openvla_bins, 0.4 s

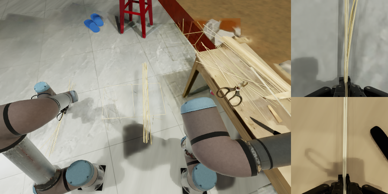R 652 110 650, -1 56 83, -97 18 -13, 7. L -623 115 1152, 0 56 83, -100 5 -4, 7. Camera 1043, 0 -56 -83

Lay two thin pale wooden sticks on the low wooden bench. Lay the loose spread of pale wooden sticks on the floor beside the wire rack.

128 126 125 128 128 128 86 128 127 126 128 128 128 115
